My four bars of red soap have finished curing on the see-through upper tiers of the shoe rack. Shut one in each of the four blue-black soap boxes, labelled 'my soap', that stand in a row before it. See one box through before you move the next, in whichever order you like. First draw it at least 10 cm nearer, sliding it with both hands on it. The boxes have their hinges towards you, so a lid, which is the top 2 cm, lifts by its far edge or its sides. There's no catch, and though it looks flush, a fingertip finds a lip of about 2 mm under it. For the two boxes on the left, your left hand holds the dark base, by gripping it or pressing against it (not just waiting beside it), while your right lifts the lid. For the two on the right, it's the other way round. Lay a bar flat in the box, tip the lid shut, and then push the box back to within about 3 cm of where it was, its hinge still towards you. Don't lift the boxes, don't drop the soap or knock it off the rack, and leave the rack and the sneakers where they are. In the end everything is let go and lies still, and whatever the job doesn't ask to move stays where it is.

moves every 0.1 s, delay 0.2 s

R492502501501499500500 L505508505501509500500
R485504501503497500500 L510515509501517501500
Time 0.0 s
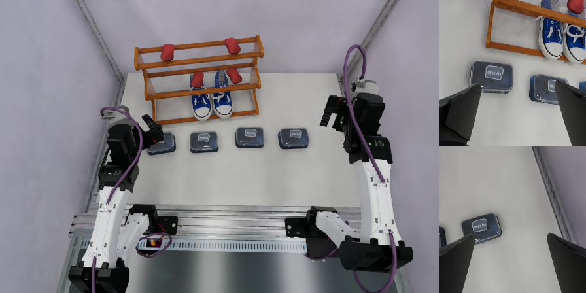C562 R597667368526547584596495473095 L433681365496536593592465517094

R474507503503494501500 L505523512502525502478
R466506504505492501500 L501522515504530503478
R462502507507491501500 L494522515506532503470
R460502508507490501500 L492521515508535504485
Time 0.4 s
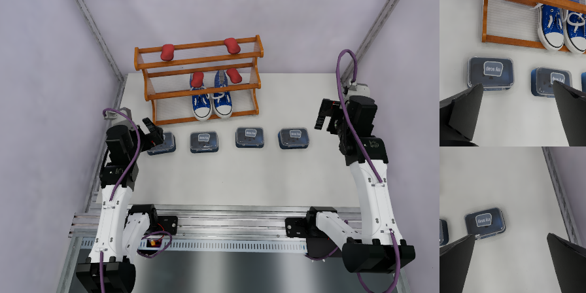C562 R590672368520550584598495480095 L431690366507540591593464508073

R460504509506490501500 L491518515510534505477
R460505511506490502500 L489515515511533506487
R460507511505490502500 L489515514510531506478
R459510512503489502500 L487517513509530506486
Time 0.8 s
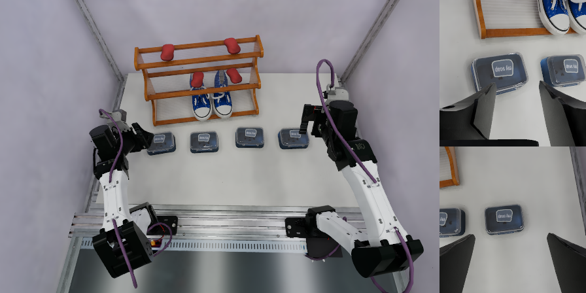C562 R577676369507549587600496494095 L424700370528541587592463488047

R457511512503488502500 L486519512508528504477
R456510511503487502500 L485518511507527503486
R468504509504491502500 L491508507507521502490
R466501508505489503500 L493510504506521501488
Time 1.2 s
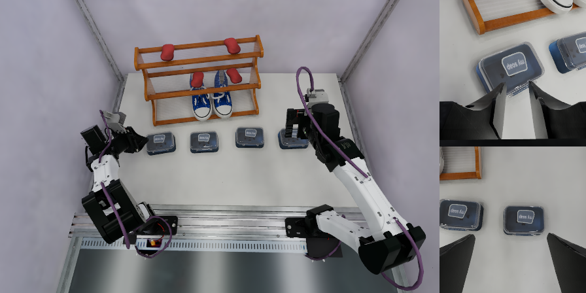C562 R564682371495550586600496508095 L419712374546542578587463468021

R462501507505487504500 L493512503505521500489
R453505506504484504500 L484515511504519501483
R448509506503482503500 L478519516503515502491
R448509506504482502500 L486509510504510501500
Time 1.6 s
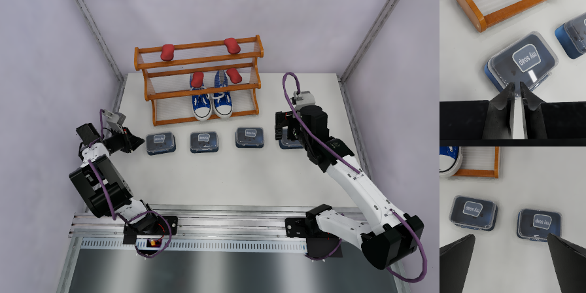C562 R554685372484550585598498519095 L414719376558543569581465453005

R448508507505482501500 L493498506505507500500
R448507506506482502500 L500491501505504499500
R448506507506483502500 L501488502504503497500
R448502507506483503500 L500488502504502497500
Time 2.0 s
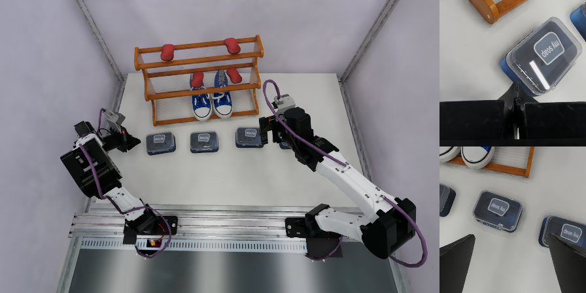C562 R540691373470550581594498535095 L411724379561546564579468448000

R446498508507483504500 L500488502504502497500
R445492510508483505500 L500490502503502497500
R443485511509483506500 L501494501502501497500
R443483511509483507500 L502497500
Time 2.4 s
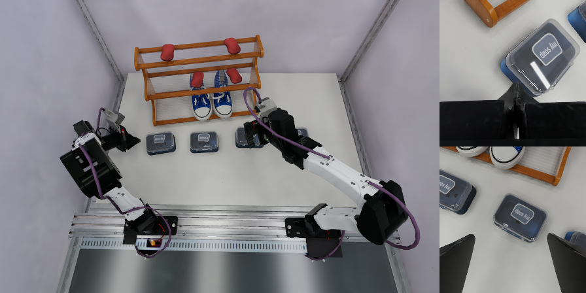C562 R527697373458551575587499549095 L410722379563544565578469446000

R442482511509483507500
R442484510509482507500 L501502499
R443489508508482506500 L500503499
R443491507508482506500 L499503499
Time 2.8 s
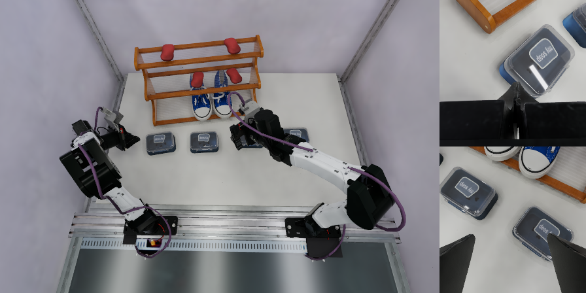C562 R513701375447550569579500561095 L411721379564541565577468444000

R444490507508482506500 L499502499
R443490507508482506500
R443489507507482507500
R443490506507482507500
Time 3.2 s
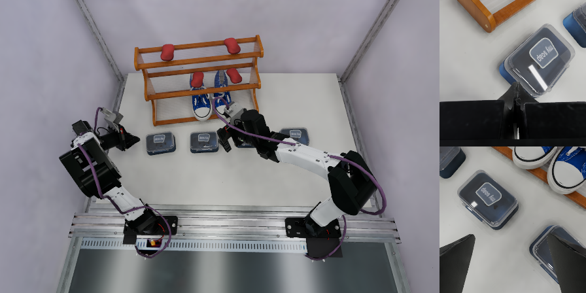C562 R500706376437550560569501572095 L411721379564541565577467445000

R443492505507482506500
R443493504507481506500
R443494503506481506500
R444495502505481506500
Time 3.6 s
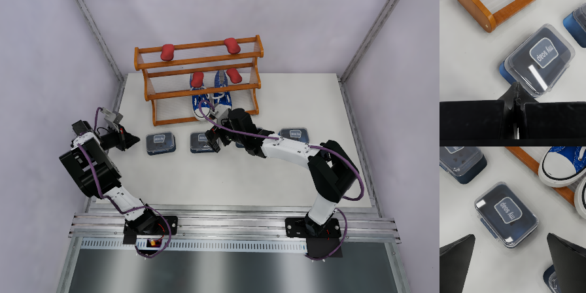C562 R486711377428549550558501582095 L411721379564541565577467445000

R445496501505481505500
R447500499504481504500
R449504497503481503500
R450506496502481502500
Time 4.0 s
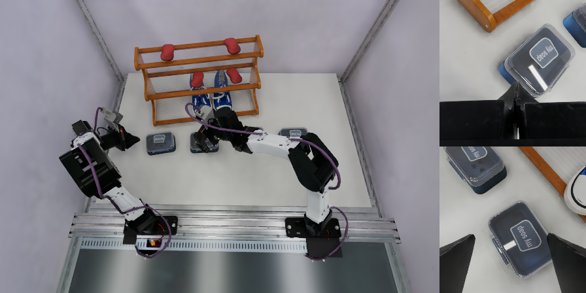C562 R473715378421548538545502589095 L411721379564541565577467445000

R453506495501482502500
R464501495501485502500
R469498493501486502500
R472496493502486502500
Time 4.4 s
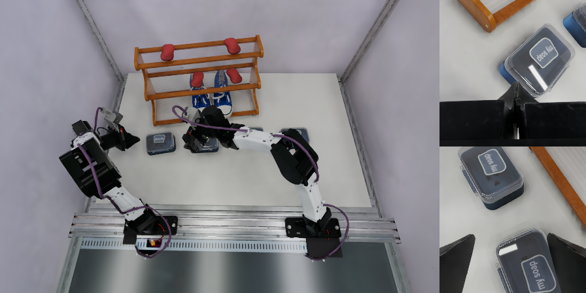C562 R460721379416548527532503595095 L411721379564541565577467445000

R471495494502486503500
R475496493502487502500
R480495495502489502500
R484491498502491502500
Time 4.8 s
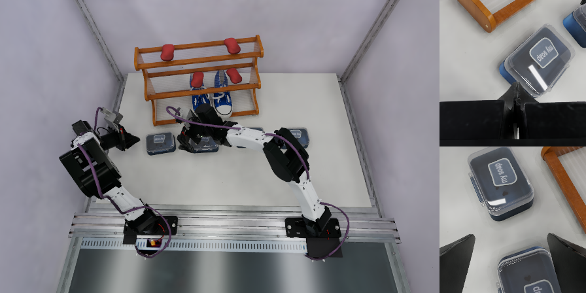C562 R454722379414547519523504597095 L411721379564541565577467445000

R485487501503493504500
R486486502503493504500
R487487504503494504500
R487488505504494504500
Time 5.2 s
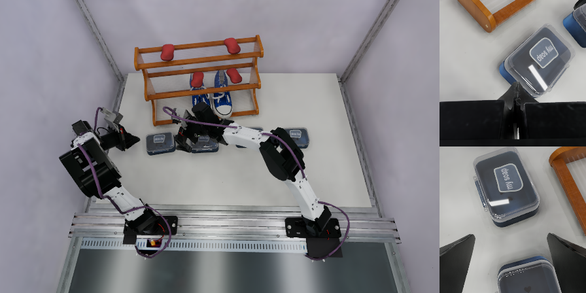C562 R452722379413547515519503598095 L411721379564541565577467445000

R490489505503495503500
R492490503503496502500
R494491502502496502500
R494491501502497502500
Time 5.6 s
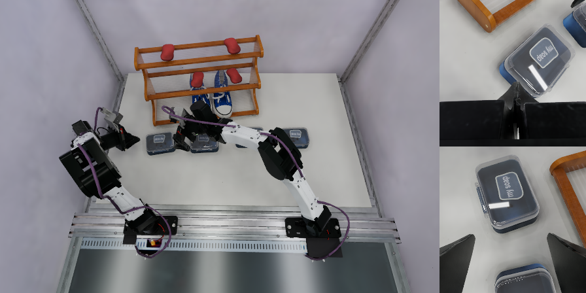C562 R450721380412545513516503599095 L411721379564541565577467445000

R495492502502497502500
R494491501502497502500
R495492502502498502500
R497495500
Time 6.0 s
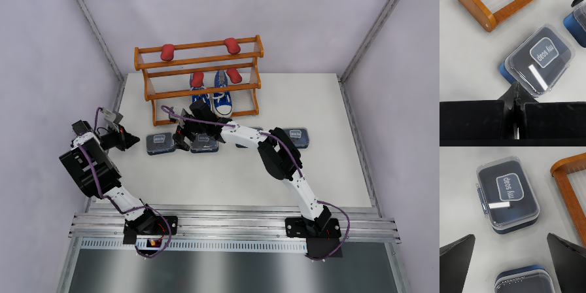C562 R449720380411545512515502599095 L411721379564542565577468445000

hold
hold
hold
R499512499 L502508499
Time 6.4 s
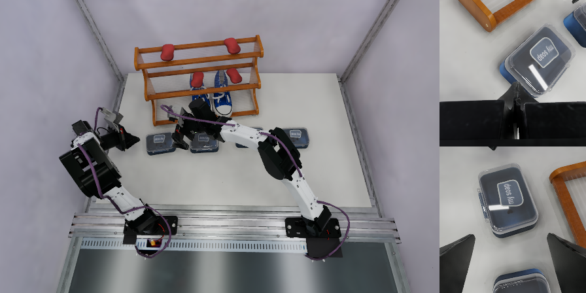C562 R448719380411544511513501599095 L411721379564542565577467445000

R497523497501500501500 L504515498
R496530497 L504519499
R496536495 L501519502
R495531497 L500519506
R492522499501502501500 L500520506501499501500
R493514500500501500500 L502520506
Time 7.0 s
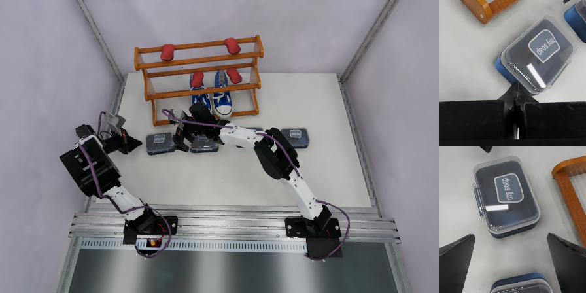C562 R447727380411544511513501599095 L412727378564542564577466445000

R494507501 L503518506
R495502501500500500500 L502514506
R496499502 L502512506501501501500
R497498502 L503510506
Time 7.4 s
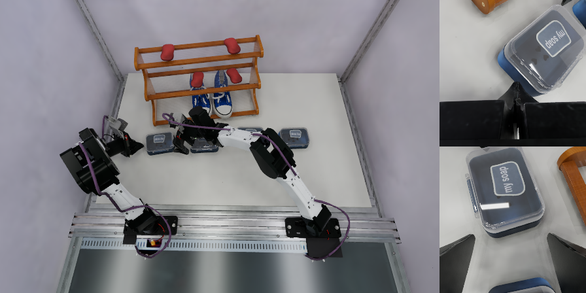C562 R447731381411544511513501599095 L412732377563542565578466447000

R498498502500499500500 L505511506
L504509505
R499500503 L503505506
R498499504 L500501507502501500500
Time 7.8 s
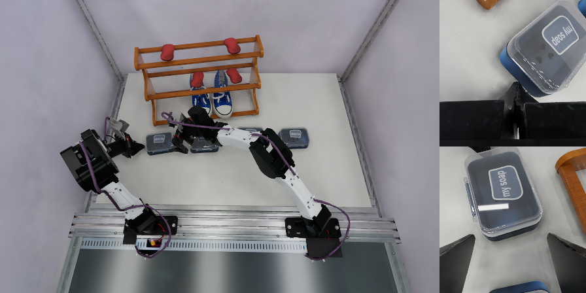C562 R446730381411544511512501599095 L412735378563542565578466447000

R498499504 L500500506
R499499502 L500499506
L500499506
R502501500 L501499506
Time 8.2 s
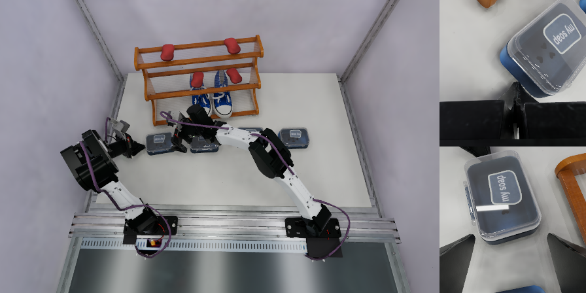C562 R444730382411544510511501599095 L412735378563543565578466447000

L501499506
L501499506
L501499506
L501498505
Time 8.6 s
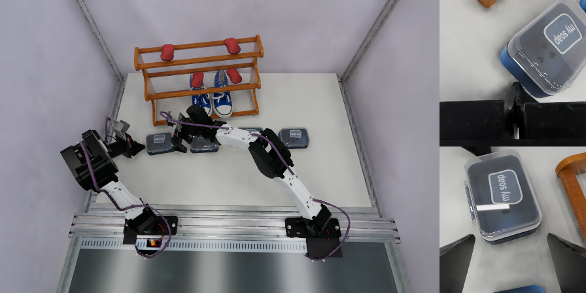C562 R445730382411544510511501599095 L412735378563542565578467447000

L501497504
L500496503
L499496503
L499496502
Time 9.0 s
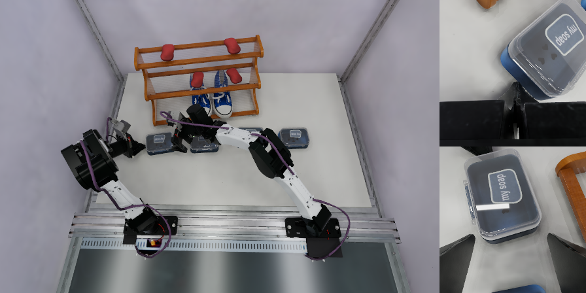C562 R445730382411544510512501599095 L413736379563542565577467446000

L499497502
L500498501
hold
hold
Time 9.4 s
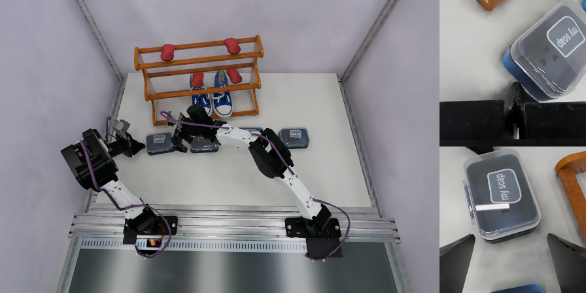C562 R445730382411544510512501599095 L412735379563542565578468446000

hold
hold
hold
hold
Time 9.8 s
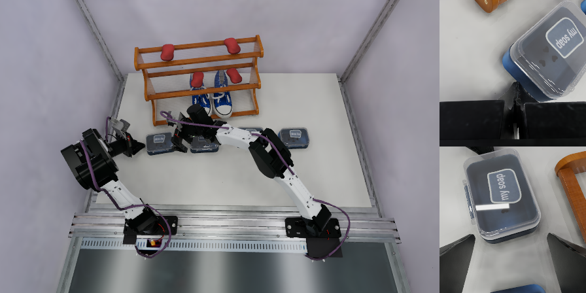C562 R445730382411544510512501599095 L412735379563541565577468445000

R500502499500498500500
R500504499499497500500
R499503500499496500500
R498503501499495500500
R497503502500495500500
R497504501500495499500
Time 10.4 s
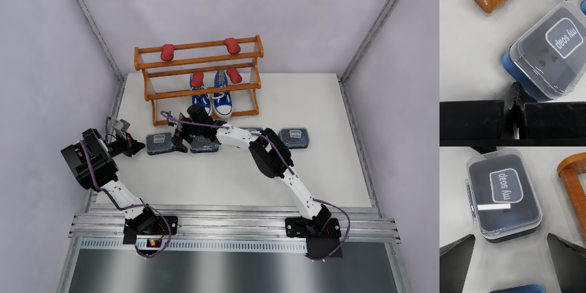C562 R445730382410544507509502600095 L412735379563541565577468445000

R497505500499495499500
R496506499499495499500
R496506498499495499500
R496507498499495499500
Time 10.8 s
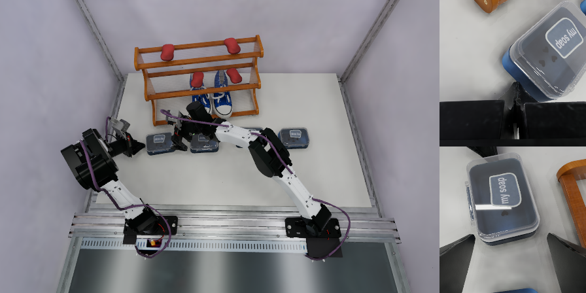C562 R444729383410543504505501600095 L412735379564541565577467446000

R496506498499495499500
R496505498499495499500
R496505498499495499500
R496505498499495499500
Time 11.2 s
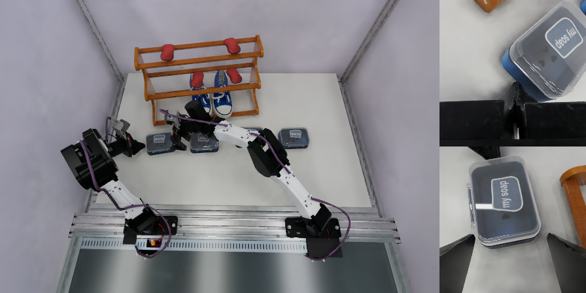C562 R442730383410543500501501600095 L413735379564541565577467446000

R497505498499495499500
R497506498499495499500
R498506497498495498500
R498506497499495498500
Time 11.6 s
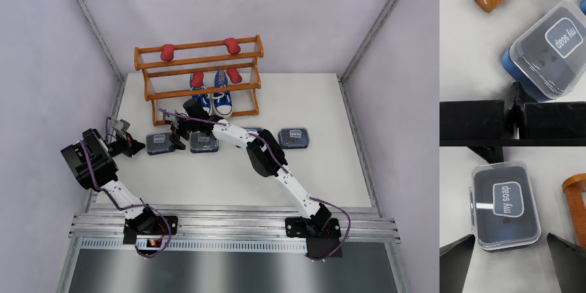C562 R441729383410543497497501600095 L413735379564541565577467446000

R499506496498495498500
R499507496498495498500
R497504497499496499500
R496502499500497500500
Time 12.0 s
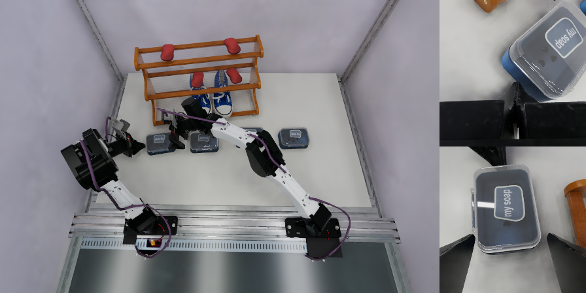C562 R439729383410544494493501600095 L413735379564541565577467446000

R498503498
R498503498
R499504497
R499504498
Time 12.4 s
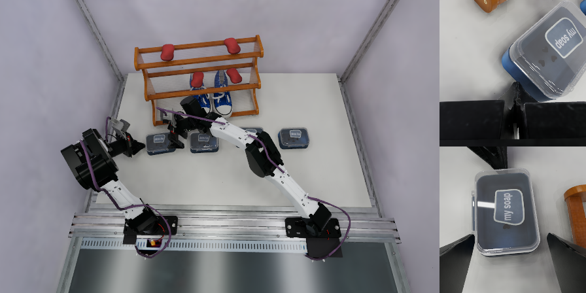C562 R439728383410543493492500600095 L413735379564541565577467446000

R499505498
R499504498
R499505498
R500504498
R500502499
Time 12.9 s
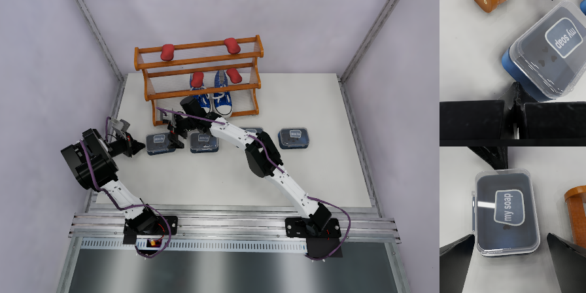C562 R439729383410543492491501600095 L413735379564541565577467446000

hold
hold
hold
R500501500500500500475 L502503503500499501500
R501503500500500500475 L504506507500499502500
